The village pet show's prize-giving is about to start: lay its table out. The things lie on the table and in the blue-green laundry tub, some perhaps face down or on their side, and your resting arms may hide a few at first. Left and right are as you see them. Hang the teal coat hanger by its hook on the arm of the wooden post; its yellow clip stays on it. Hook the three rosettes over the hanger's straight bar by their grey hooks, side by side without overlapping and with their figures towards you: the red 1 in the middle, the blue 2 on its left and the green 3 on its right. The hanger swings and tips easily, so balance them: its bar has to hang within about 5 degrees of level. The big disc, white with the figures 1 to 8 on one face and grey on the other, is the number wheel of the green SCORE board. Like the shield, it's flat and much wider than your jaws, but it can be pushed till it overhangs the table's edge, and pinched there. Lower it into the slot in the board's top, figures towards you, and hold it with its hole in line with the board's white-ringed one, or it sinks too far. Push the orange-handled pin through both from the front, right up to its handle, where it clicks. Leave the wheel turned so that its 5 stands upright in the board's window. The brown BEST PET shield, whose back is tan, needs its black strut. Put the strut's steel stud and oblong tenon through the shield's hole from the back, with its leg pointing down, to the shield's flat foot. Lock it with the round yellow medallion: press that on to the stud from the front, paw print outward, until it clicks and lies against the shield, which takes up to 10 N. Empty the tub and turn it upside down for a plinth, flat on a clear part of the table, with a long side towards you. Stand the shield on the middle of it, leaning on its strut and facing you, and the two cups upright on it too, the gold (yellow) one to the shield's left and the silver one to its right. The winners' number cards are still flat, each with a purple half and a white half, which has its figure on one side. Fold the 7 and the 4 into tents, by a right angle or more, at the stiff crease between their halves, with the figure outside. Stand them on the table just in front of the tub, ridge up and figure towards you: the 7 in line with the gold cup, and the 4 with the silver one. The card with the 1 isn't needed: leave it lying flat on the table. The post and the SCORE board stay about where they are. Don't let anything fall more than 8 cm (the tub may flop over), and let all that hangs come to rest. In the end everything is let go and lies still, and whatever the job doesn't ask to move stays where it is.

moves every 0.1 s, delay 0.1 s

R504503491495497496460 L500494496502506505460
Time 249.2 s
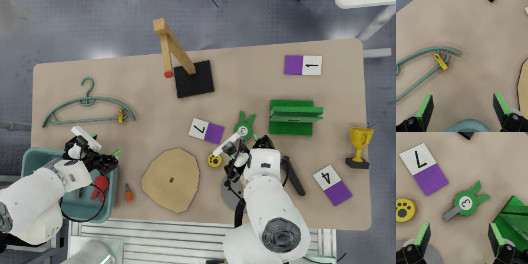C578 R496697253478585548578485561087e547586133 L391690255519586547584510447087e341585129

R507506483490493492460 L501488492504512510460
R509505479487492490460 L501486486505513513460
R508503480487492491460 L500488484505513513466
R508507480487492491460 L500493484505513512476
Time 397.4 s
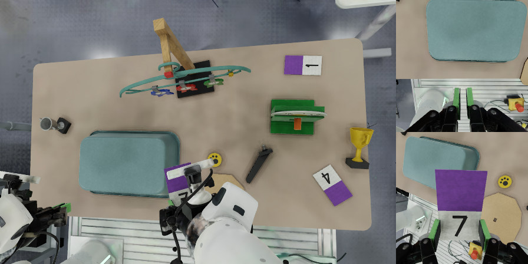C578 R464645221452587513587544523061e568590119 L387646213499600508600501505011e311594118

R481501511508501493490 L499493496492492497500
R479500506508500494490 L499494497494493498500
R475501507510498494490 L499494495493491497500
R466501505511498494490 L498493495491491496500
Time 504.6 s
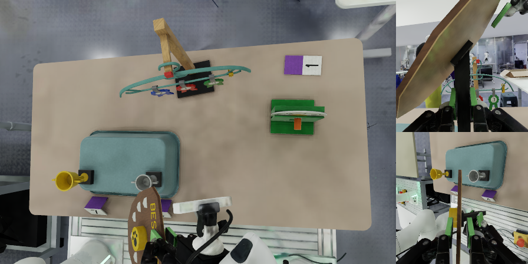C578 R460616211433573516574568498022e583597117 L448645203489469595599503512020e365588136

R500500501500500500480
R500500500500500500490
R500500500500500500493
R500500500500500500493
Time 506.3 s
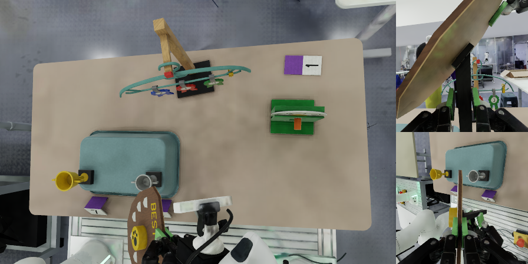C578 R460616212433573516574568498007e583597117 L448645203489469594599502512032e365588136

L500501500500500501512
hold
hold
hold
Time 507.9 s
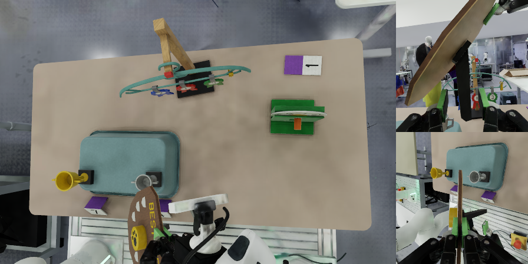C578 R459615213433573514574567505007e582595120 L449647197490469594599504511048e367589135

R480495530506482497493 L496504482
R478497522507484497493 L481498488495497497500
R477499519506485498493 L468493496491495495500
R480501515504489499493 L468490501491496496500
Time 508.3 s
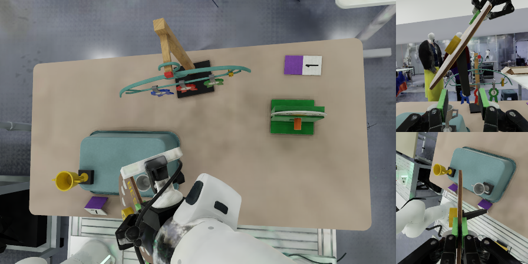C578 R450614224434575505573562530007e571590133 L444648191486473595599501514048e365588134

R480502513503490498493 L470491500491497497500
R479501512504489498493 L468495499491496497500
R473503512504488498493 L463492500490495496500
R482503511503493499493 L476492499493498497500
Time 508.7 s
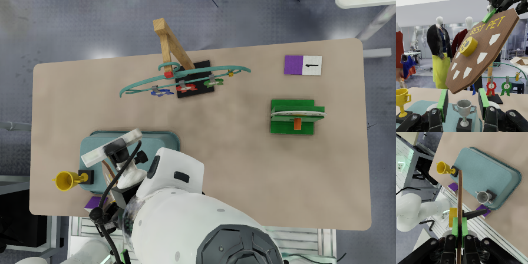C578 R443615228435576500569559543007e562588140 L433645191480485597598498520048e351586132

R483502509503493499493 L476495500493498497500
R481501509504490499493 L472497501492496497500
R472504514504488497493 L462492502489495496500
R469506517505488497493 L462489501489496495500
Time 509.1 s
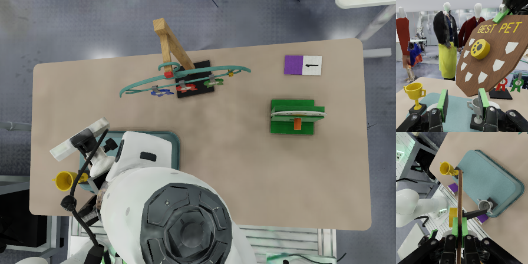C578 R433616232437578495562554557007e550587146 L420642192474498596596495526048e334586131

R472503515505488498493 L463492503490496496500
R476501514504488499493 L466494505490495496500
R475503513504488498493 L466494506489496496500e457516495
R473504514505488497493 L465492506489496496500e456519495
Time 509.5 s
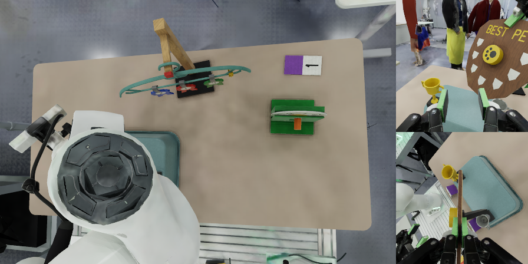C578 R422618237440579491554548569007e534589151 L407638193468512594594493533048e317590131

R473503514505488497493 L464492508490496495500
R485501510502493499493 L480497504494497497500
R492501507501496499493 L481498505493498498500
R494502504502495500493 L475497507492496498500
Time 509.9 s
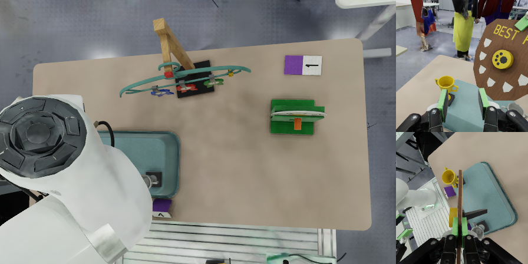C578 R411620241444582487543542580007e517596159 L394635196464527589592492539048e299598130

R488503505503494499493 L464493512489495495500
R490505507502496499493 L476494507493498496500
R492504506501496499493 L479497507493498497500e482515493
R492501504501495499493 L476498510492496498500e485514491
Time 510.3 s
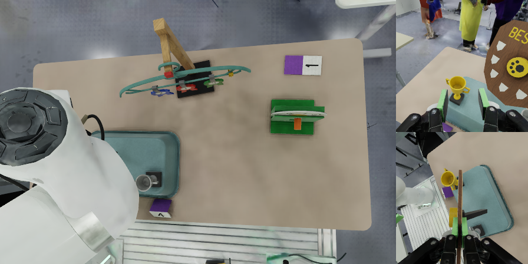C578 R408621243446583486538539584007e512599162 L383632199462539584589492545048e290605130

R489504507502494499493 L466493515489495496500
R491505507502496499493 L477494509492498496500
R491508505502494499493 L479497508492498497500
R489510503504491498493 L476497511492496497500
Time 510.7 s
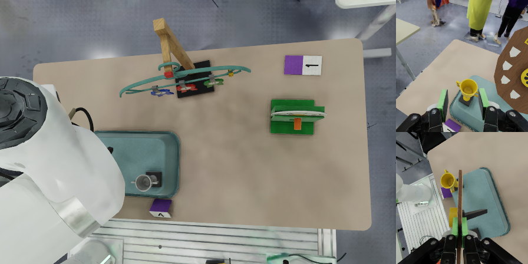C578 R404622244448584484532537587007e507604167 L372630204459550577586493550048e284611127

R484517505504489498493 L468493516489495495500
R488513505503493499493 L478494511493498497500e492511490
R495512502502494499493 L480496510493498498500e495507489
R498515498503492498493 L476497512492496497500
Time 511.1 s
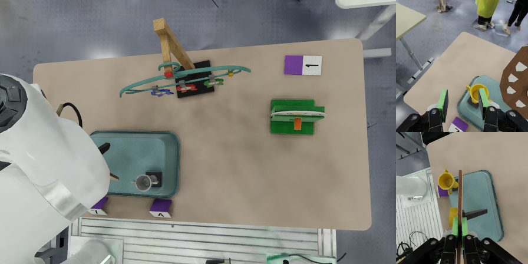C578 R398628245451585482521532593007e502611173 L361628208458560568583495556048e281616126

R495523497504491498493 L470494515490496495500
R495519500503494499493 L480494510493498496500
R499515499502496499493 L485497506495498498500
R502513497502495499493 L486498507495498499500
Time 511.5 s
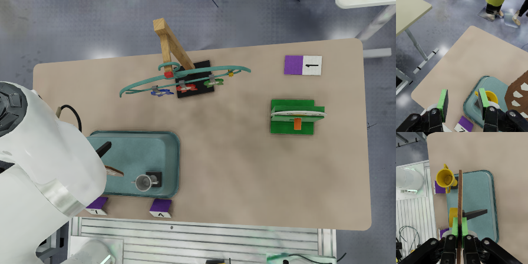C578 R396634244455587481512528595007e501612172 L352626213459569560580496560048e279618124

R500516498502495499493 L485497508495498498500
R499514499502496499493 L488497506496499498500e501500493
R501510500502497499493 L491499504497499499500e502499493
R501508500 L492499503497499499500
